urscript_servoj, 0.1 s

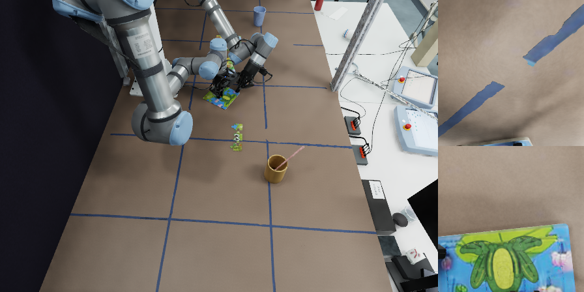R joints 23 -59 97 -85 104 110, 352 -121 23, 0 0 -100, -61 -79 0, 21. L joints -36 -162 -18 -152 -152 239, 450 -77 19, -49 -43 -76, 66 -75 0, 0. Camera 408 -1134 1004, -3 57 -82, 100 5 0
servoj([0.3973, -1.0368, 1.6895, -1.4844, 1.8090, 1.9277]) # right
rq_move(193) # right
servoj([-0.6215, -2.8342, -0.3128, -2.6603, -2.6500, 4.1637]) # left
rq_move(255) # left

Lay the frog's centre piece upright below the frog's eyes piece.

servoj([0.3506, -0.9868, 1.6748, -1.5068, 1.7786, 1.8475]) # right
servoj([-0.6199, -2.8310, -0.3109, -2.6569, -2.6479, 4.1645]) # left
